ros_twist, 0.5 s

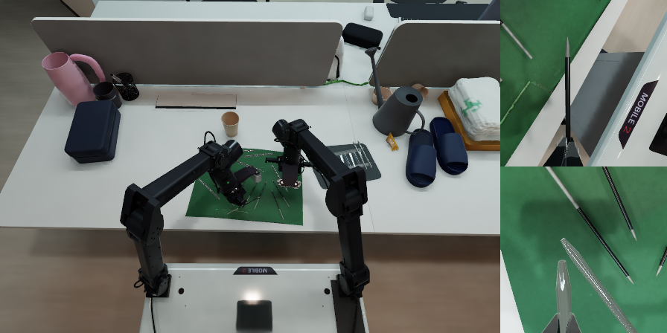R 374 -129 65, -9 -2 -100, 16 99 -3, 8. L 237 41 113, -31 -39 -87, -76 -45 47, 2. Camera -102 11 958, 49 0 -87, 0 -100 0

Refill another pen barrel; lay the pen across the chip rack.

right_twist: {linear: {x: 0.001, y: 0.001, z: 0.003}, angular: {x: -0.18, y: -0.02, z: -2.05}}
right_gripper: {position: 0.000}
left_twist: {linear: {x: 0.000, y: 0.000, z: 0.000}, angular: {x: 0.00, y: 0.00, z: 0.00}}
left_gripper: {position: 0.000}
